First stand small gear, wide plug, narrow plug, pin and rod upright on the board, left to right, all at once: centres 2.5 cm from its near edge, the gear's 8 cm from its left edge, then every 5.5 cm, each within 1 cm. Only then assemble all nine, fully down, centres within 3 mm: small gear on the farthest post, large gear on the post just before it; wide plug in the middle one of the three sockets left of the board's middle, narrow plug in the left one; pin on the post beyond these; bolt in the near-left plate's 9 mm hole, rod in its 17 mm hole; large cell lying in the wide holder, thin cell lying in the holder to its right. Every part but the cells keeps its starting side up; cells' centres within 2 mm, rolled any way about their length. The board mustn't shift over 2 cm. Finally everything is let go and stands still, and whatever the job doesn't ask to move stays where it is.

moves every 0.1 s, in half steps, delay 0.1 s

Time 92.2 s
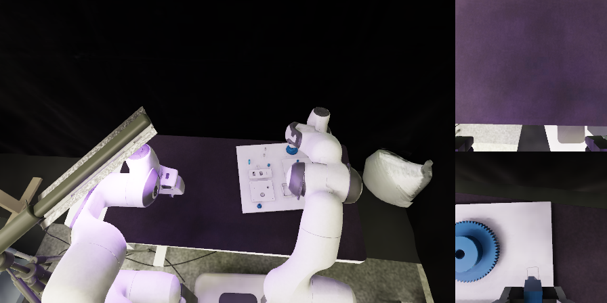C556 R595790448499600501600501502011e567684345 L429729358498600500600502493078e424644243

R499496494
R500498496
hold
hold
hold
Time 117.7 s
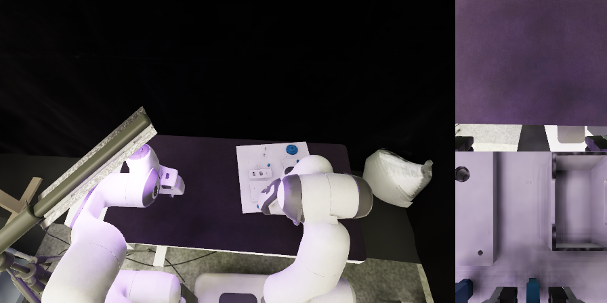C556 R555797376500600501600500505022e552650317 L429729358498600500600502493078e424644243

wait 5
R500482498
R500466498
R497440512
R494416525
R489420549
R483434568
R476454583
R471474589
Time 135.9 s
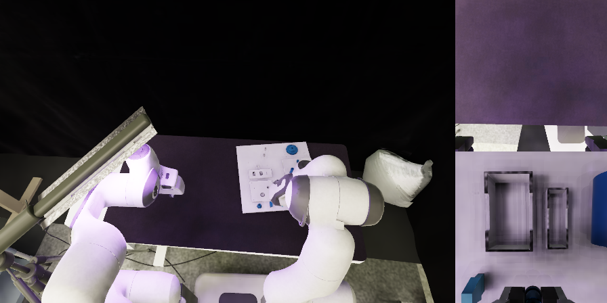C556 R569793377500600497600500505011e557649315 L429729358498600500600502493078e424644243

R504530496508498501490
R502532502508500501490
R502534504506500501490
R500536504506500501490
R501530506506500501490
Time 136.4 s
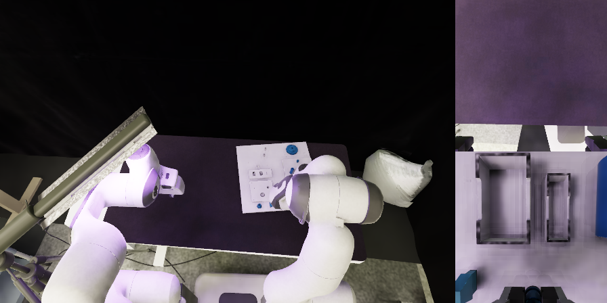C556 R569796376500600498600500505011e557650317 L429729358498600500600502493078e424644243

R501524508506500501490
R501518510506500501490
R501514512508500501490
R501514512508500501490
R501514512508500501490
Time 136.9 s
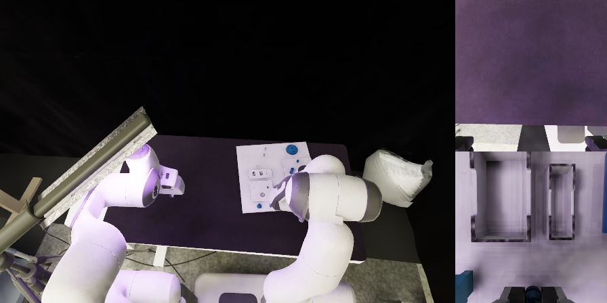C556 R569797376500600498600500505011e557651318 L429729358498600500600502493078e424644243

R501514510506500501490
R501514510506500501490
R501514510506500501490
R501514510506500501490
R501514510506500501490
R501514510506500501490
R501514508
R501512506
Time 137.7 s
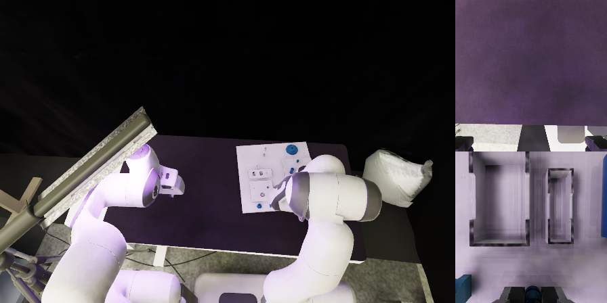C556 R569798376500600500600500505011e558651318 L429729358498600500600502493078e424644243

R500508504
R500502504
hold
hold
hold
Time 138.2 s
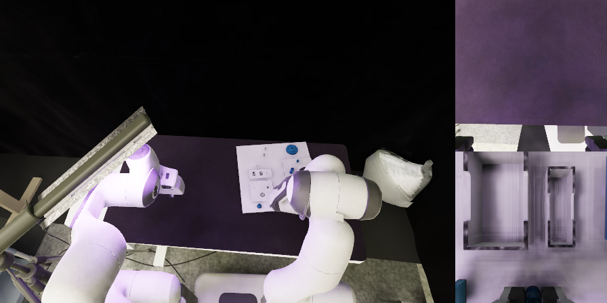C556 R569799377500600501600500505011e559652320 L429729358498600500600502493078e424644243

R498500502500500500514
R498500502500500500514
R498500502500500500514
hold
hold
hold
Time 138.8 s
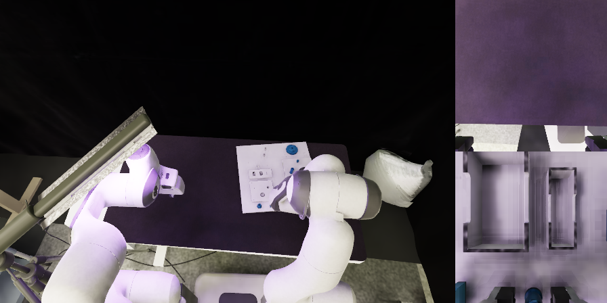C556 R569799377499600501600500505026e558652319 L429729358498600500600502493078e424644243

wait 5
R500480498
R500462498
R500428502
R500396502
R501380532
R502374562
R502404582
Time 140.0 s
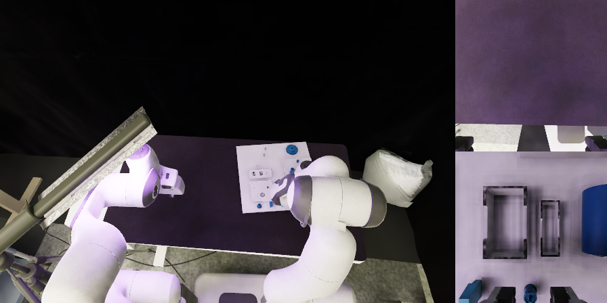C556 R570786383500600503600500506025e557648313 L429729358498600500600502493078e424644243

R501438590
R499470591494500501500
R498492564492502501500
R501506570492502499500
R502512578492504499500
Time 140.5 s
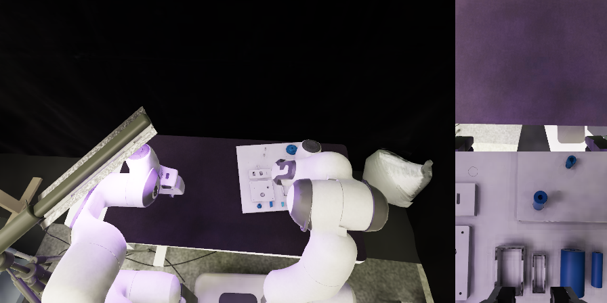C556 R571777398499600504600500507025e557648312 L429729358498600500600502493078e424644243

R503512586492504499500
R501510572492504499500
R503514566492504499509
R504516556492504499509
R503514552492504499507
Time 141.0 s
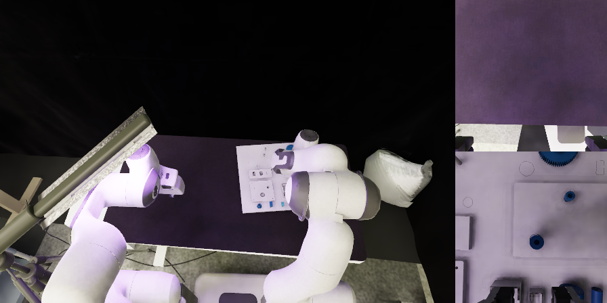C556 R571778411499600504600501507033e558653320 L429729358498600500600502493078e424644243

R502512544494504499500
R502510538494504499500
R501508526494504499500
R499510514492504499500
R499512506492504499500
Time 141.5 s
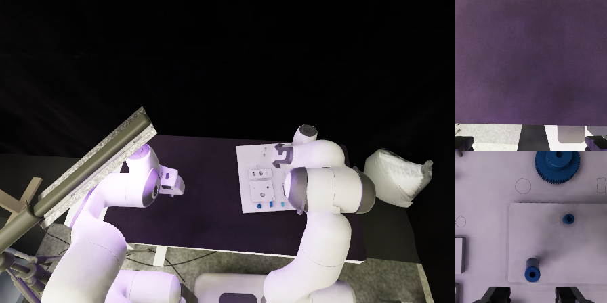C556 R572781418499600504600501507033e558657325 L429729358498600500600502493078e424644243

R498516502494504499500
R498518502494504499500
R498518502494504499500
R498512502496504498500
R500506504
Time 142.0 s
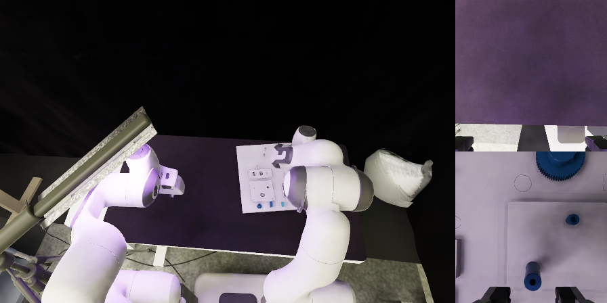C556 R572784418498600502600501507033e559658327 L429729358498600500600502493078e424644243

R500502504
hold
hold
hold
hold
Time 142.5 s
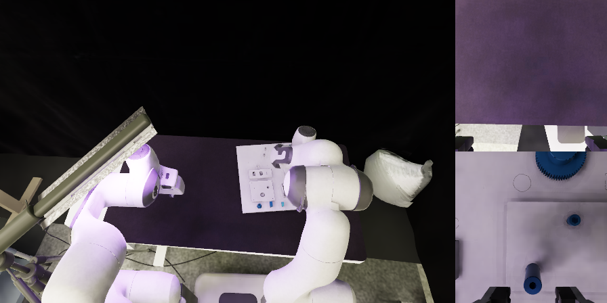C556 R572784418498600502600501506033e559659328 L429729358498600500600502493078e424644243

hold
hold
R504510498
R504520498
R504530498
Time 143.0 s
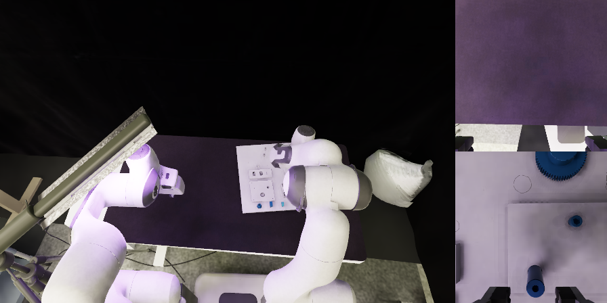C556 R571785418498600501600501505033e558659328 L429729358498600500600502493078e424644243

R504534500
R504532502
R504522504
R505518506
R505516508
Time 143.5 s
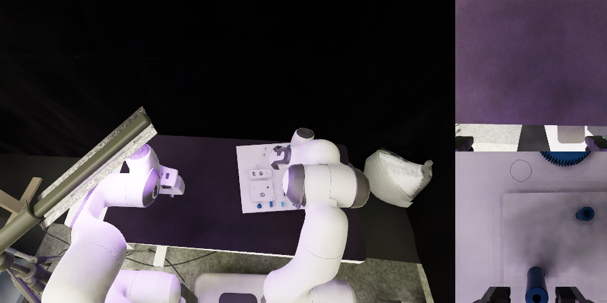C556 R571790417498600498600502505033e559662331 L429729358498600500600502493078e424644243

R505516508506498495500
R505518506506498495500
R505518506506498497500
R505514506506498497500
R505508506506498497500
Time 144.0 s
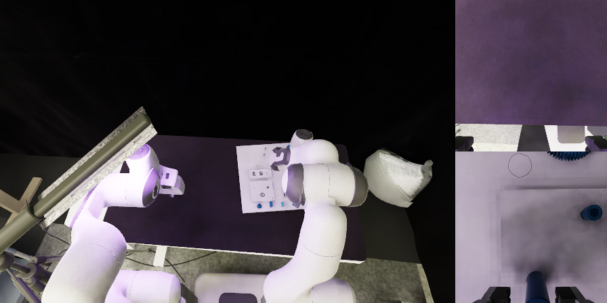C556 R571793417498600498600502505033e559663332 L429729358498600500600502493078e424644243

R505504508506498497500
R505502506506498497500
R505500506506498497500
R505500506506498497500
R505502506506498497500
R504502504506498497500
R504502504506498497500
R504502504506498497500
R504502504506498497500
R504502504506498497500
R504502502
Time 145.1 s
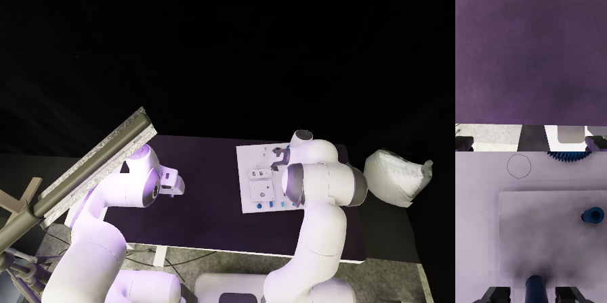C556 R571793418499600500600501505033e559664333 L429729358498600500600502493078e424644243

R504502500
R502500496
R502500496
R499498494
R499498494
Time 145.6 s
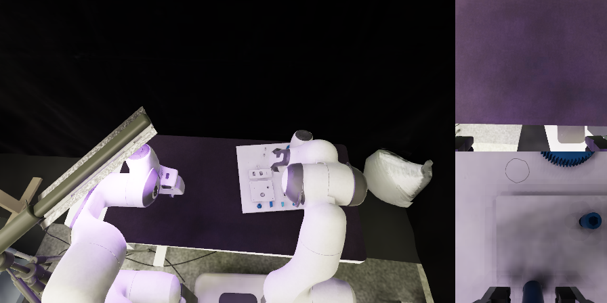C556 R571794419500600501600500506033e559664333 L429729358498600500600502493078e424644243

R499498494
R499498494
R499498494
R499498494
R499498494
R500498496
R500496496
R500496498
R500496498
R500496498
R500496498
R500494498
R500494498
R500494498
R500482498
R500468498
R500468498
R500472496
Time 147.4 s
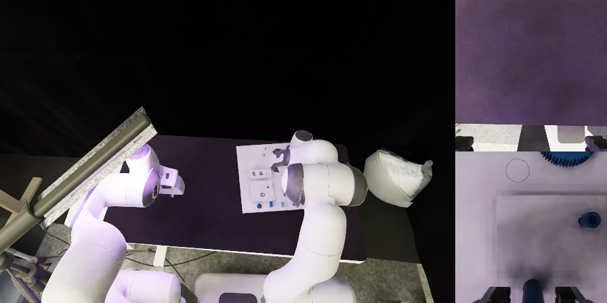C556 R571792419500600502600500506033e559664332 L429729358498600500600502493078e424644243

R499482492
R499488490
R499494492
R499496492
R499496494
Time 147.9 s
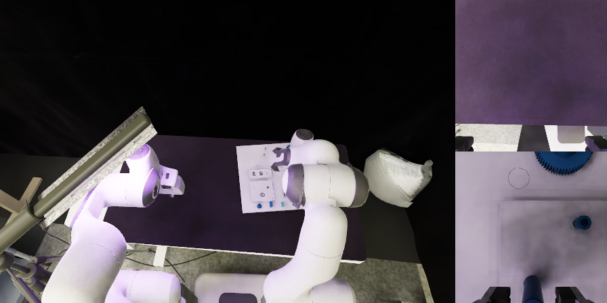C556 R571790419500600502600500506033e559662331 L429729358498600500600502493078e424644243

R499496494
R499496494
R499496494
R500496496
R500494496
R500494498
R500496498
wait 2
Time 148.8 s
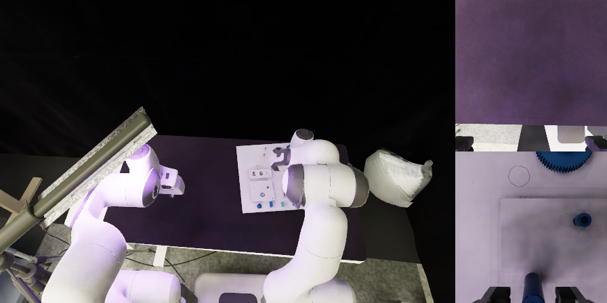C556 R571790418500600502600500506033e559662331 L429729358498600500600502493078e424644243

hold
R500498498498500500467
R500498498498500500467
R500498500498500500481
R500498502498500500485
R500500502500500500485
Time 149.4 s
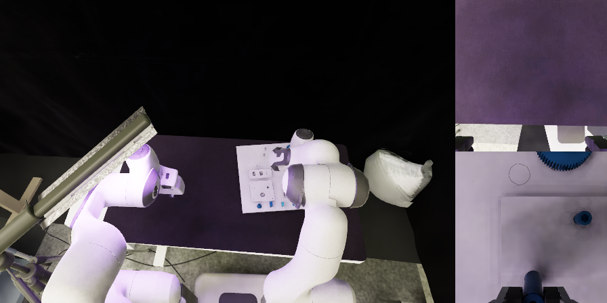C556 R571790418500600501600500506015e558661330 L429729358498600500600502493078e424644243

R500500502500500500485
R500488502
R500474502
R500452500
R500434500
R500444500
R500464498
R500486496
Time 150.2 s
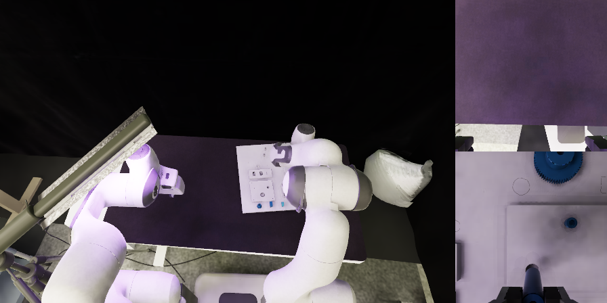C556 R571781419500600501600500506015e558658327 L429729358498600500600502493078e424644243

R499500494
R500506496
R500506498
hold
hold
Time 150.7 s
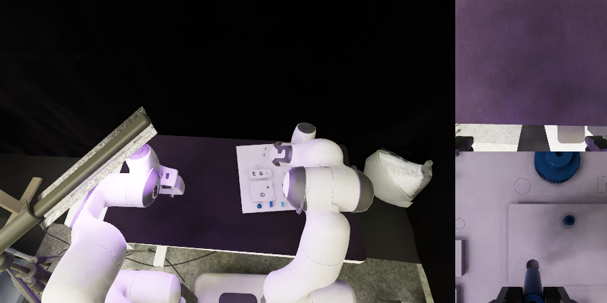C556 R571780418500600501600500506015e558657326 L429729358498600500600502493078e424644243

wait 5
R505498489
R508494475
R517492448
R521488426
R527486409
R528486401
R526488403504496500490
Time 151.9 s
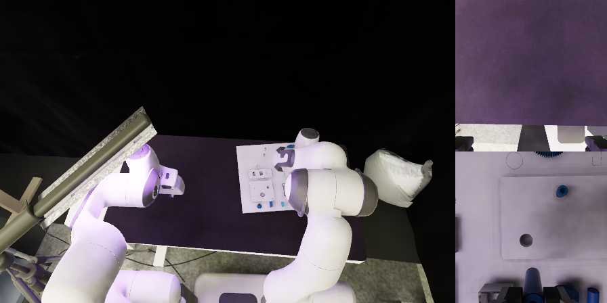C556 R575781406500600498600500504015e558653321 L429729358498600500600502493078e424644243

R526488403506496501490
R526490403506496501490
R525492405506496501490
R525504407506496501490
R523512413506496501490
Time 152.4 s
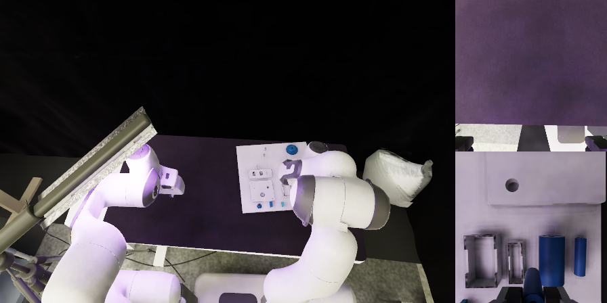C556 R579781391500600498600500504015e559648313 L429729358498600500600502493078e424644243

R520518422506496499490
R515514446506496499490
R511520467508496501490
R508524483508496501490
R507528491506496501490
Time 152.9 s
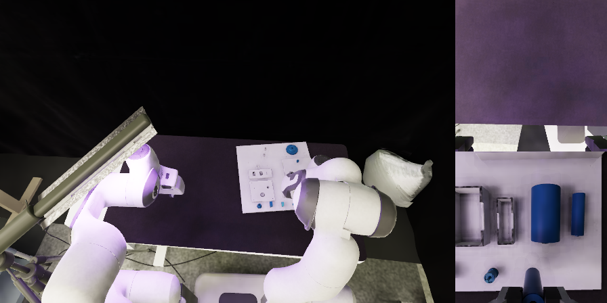C556 R582785378500600498600500504015e560646309 L429729358498600500600502493078e424644243

R508532495506498501490
R506534501
R507528505
R507528507
R507526509
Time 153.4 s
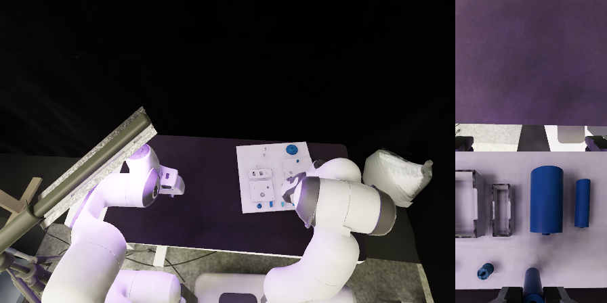C556 R582789376500600498600500505015e561647311 L429729358498600500600502493078e424644243

R505528512
R505530512
R505528512
R505524512
R505524512
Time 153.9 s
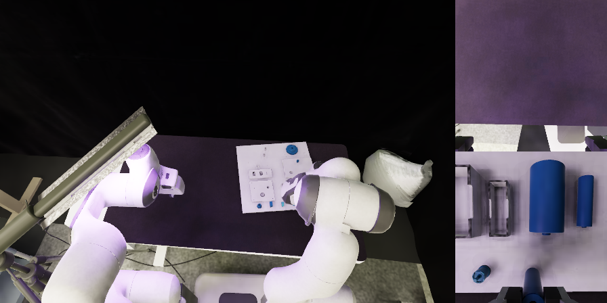C556 R582790376501600499600500505015e561648312 L429729358498600500600502493078e424644243

R505524512
R505524512
R505524512
R503524510
R503524508
R503524508
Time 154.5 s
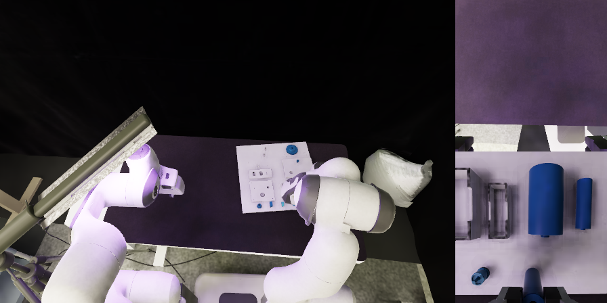C556 R582790377500600500600500505015e561648313 L429729358498600500600502493078e424644243

R503524508
R503524508
R503524508
R503524508
R503524508
R503524508
R503524508
R503524508
R503524508
R503524508
R503524508
R503524508
R503524508
R503524508
R503524508
R503526508
R503526508
R503526508
R503526508
R503526508
R503526508
R503526508
R503526508
R503526508
R503526508
R503526508
R503526508
R503526508
R503526508
R503526508
R503528508
R503528508
R503528508
R503528508
R503528508
R503528508
R503528508
R503528508
R503528508
R503528508
R503528508
R503528508
R503528508
R503528508
R503528508
R503530508
R503530508
R503530508
R503530508
R503530508
R503530508
R503530508
R503530508
R503530508
R503530508
R503530508
R503530508
R503530508
R503530508
R503530508
R503530508500498502514
R503530508500498502514
R503530508500498502514
R503526510
R504514516
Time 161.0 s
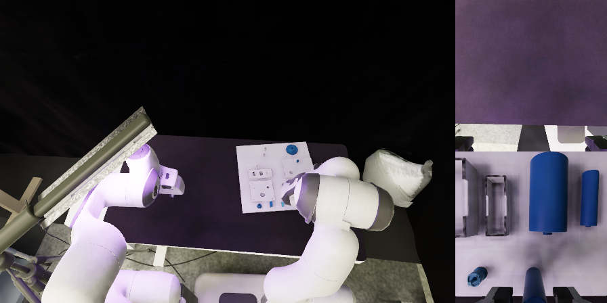C556 R582794376500600499600500505029e562649314 L429729358498600500600502493078e424644243

R504504516
R503498514
R503496512
R503496512
R503496512
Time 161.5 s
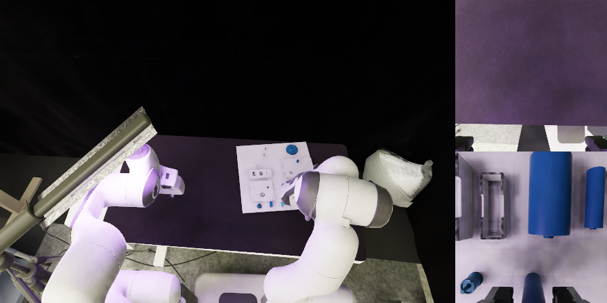C556 R583795376500600500600500506029e562650316 L429729358498600500600502493078e424644243

R501496510
R501498508
R501498506
R501498506
R501498506
R501498506
R501498506
R501498506
R502500504
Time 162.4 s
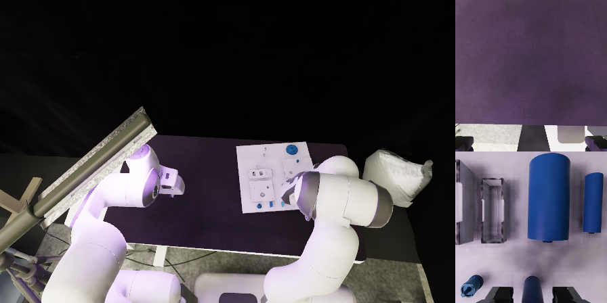C556 R583794377499600500600501506029e563651316 L429729358498600500600502493078e424644243

hold
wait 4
R498484500
R500468500
R500436502
R498408504
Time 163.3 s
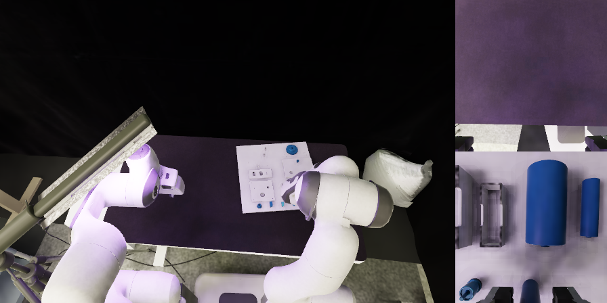C556 R583793379500600502600500506029e562650315 L429729358498600500600502493078e424644243

R501410528
R503424550496502500500
R502448562
R499470548494504501500
R496496541494506501512
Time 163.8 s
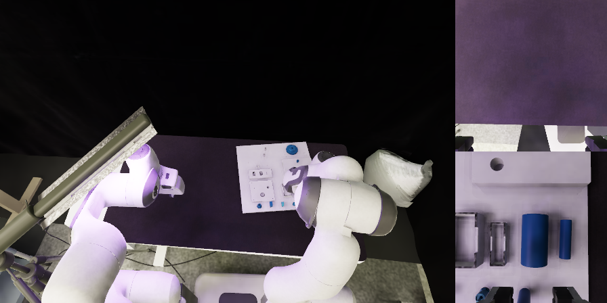C556 R585782387499600504600500506029e561647311 L429729358498600500600502493078e424644243

R495514535492506499512
R495524531492506499509
R495524529492506499500
R496520524492506499500
R498518516494504499500
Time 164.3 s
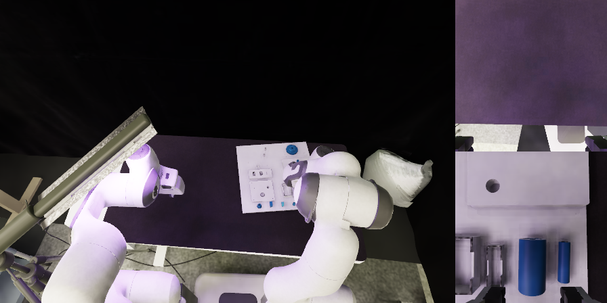C556 R585784393499600503600500505040e562650315 L429729358498600500600502493078e424644243

R497516510494504499500
R496516504494504499500
R496516502494504499500
R496514500496504498500
R496510500
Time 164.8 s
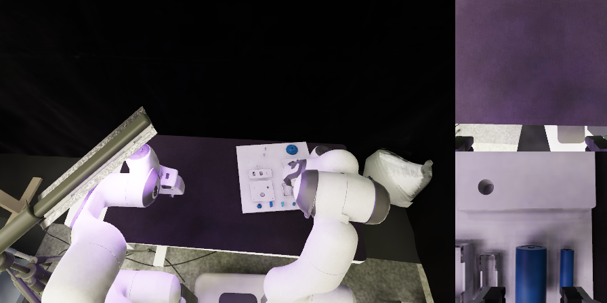C556 R585788395499600502600501505040e563652319 L429729358498600500600502493078e424644243

R496504500
R496500502
R496496502
R496496502
R496496502
R496496502
R496496502
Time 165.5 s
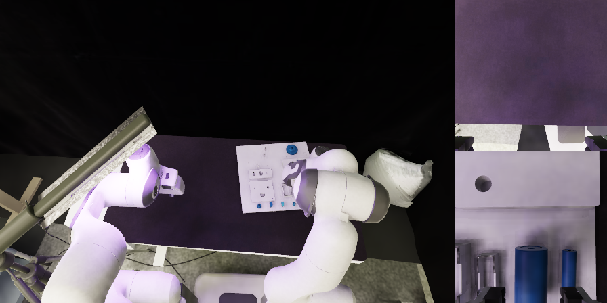C556 R585789395499600501600501504040e563653320 L429729358498600500600502493078e424644243

R496496500
hold
hold
R504498496
R506498495
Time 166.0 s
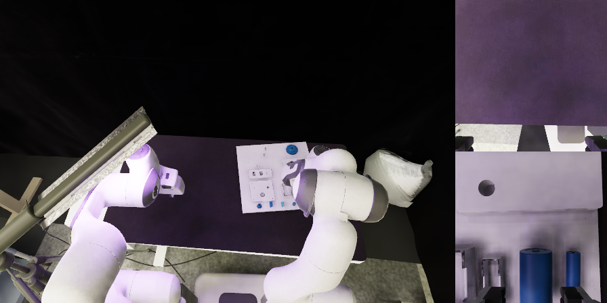C556 R584789395499600502600501503040e562653320 L429729358498600500600502493078e424644243

R504498496
R502498498
hold
R500508498
R500518498
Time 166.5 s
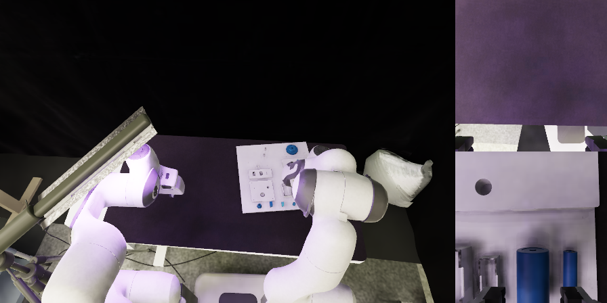C556 R585789395500600501600500503040e562653320 L429729358498600500600502493078e424644243

R502526498
R502532498
R502532502
R502524504
R503522506
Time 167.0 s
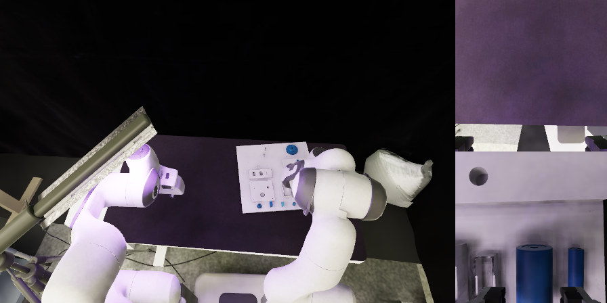C556 R584793394500600500600500503040e563655322 L429729358498600500600502493078e424644243

R503522508
R503520508
R503520508
R503518506
R503514506
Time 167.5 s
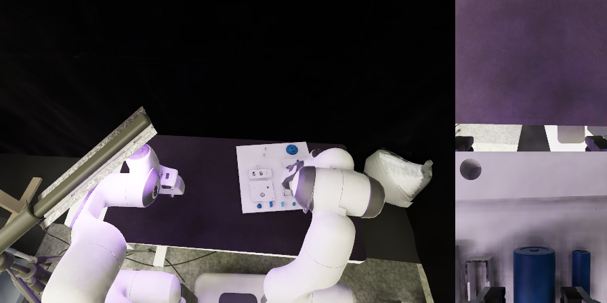C556 R584795394500600500600500503040e563656324 L429729358498600500600502493078e424644243

R503510506
R503508506
R503506506
R503504506
R500504504
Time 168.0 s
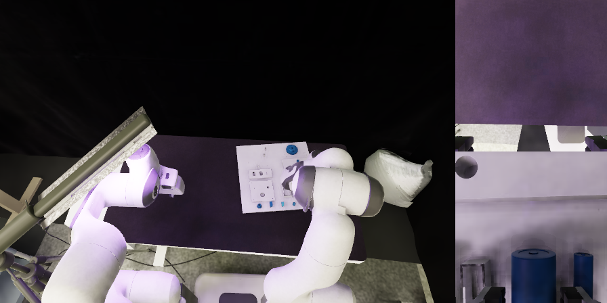C556 R585796394500600500600500503040e563657325 L429729358498600500600502493078e424644243

R500502504
R500502502
R500502502
R500504502
R500504502
R500502502
R500502502
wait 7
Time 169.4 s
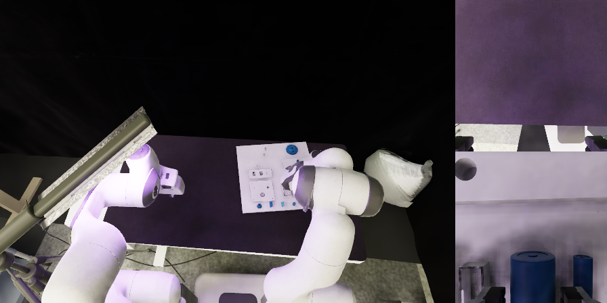C556 R585797395500600501600500503040e563657325 L429729358498600500600502493078e424644243

hold
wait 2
R500500500500498502460
R500500500500498502460
R502500500500498502469
R502500500500498500469
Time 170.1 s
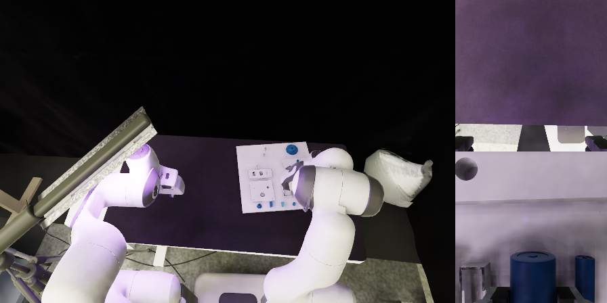C556 R584797395500600501600500503032e564657325 L429729358498600500600502493078e424644243

R502500500500498500469
R502488500
R502476500
R502456500
R502436498
R501440494
R499450490
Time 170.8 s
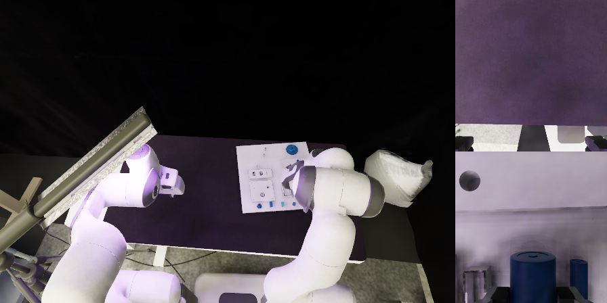C556 R585794396500600503600500503032e563657324 L429729358498600500600502493078e424644243

R498464484
R498478480494498503490
R498482478494498503490
R498484478494498503490
R496484478494498501490
R496484478494498501490
R496484478494498501490
R496484478494498501490
R496484478494498501490
